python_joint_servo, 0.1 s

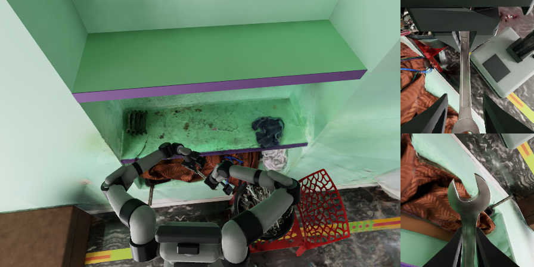R joints -72 48 -90 -113 -102 -46 -11, 339 -79 -29, 16 21 -96, -81 59 0, 14. L joints -48 38 -56 -100 6 4 -78, 387 -13 15, -37 -48 -80, -80 61 0, 37. Camera -90 -30 1121, 54 1 -84, 3 -100 0
right.servo_j([-1.263, 0.835, -1.573, -1.969, -1.774, -0.807, -0.187])
right.gripper.move(0.014)
left.servo_j([-0.838, 0.667, -0.983, -1.754, 0.098, 0.065, -1.363])
left.gripper.move(0.037)

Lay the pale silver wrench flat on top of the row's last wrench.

right.gripper.move(0.000)
left.servo_j([-0.827, 0.658, -1.005, -1.742, 0.078, 0.060, -1.329])
left.gripper.move(0.038)
